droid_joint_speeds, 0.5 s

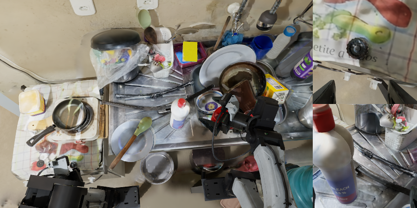R joints -17 55 34 -23 -60 -40, 263 -159 188, 59 72 -35, 77 -64 -2, 97. L joints 77 91 17 -2 26 57, 119 417 -55, 48 12 -87, 28 -96 2, 53. Camera 3 46 884, 40 -2 -92, -9 -100 -1

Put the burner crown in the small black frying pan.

[0.00, 0.00, 0.00, 0.00, 0.00, 0.00, 0.00, 0.01, 0.00, -0.01, 0.01, 0.01, 0.00, 0.45]
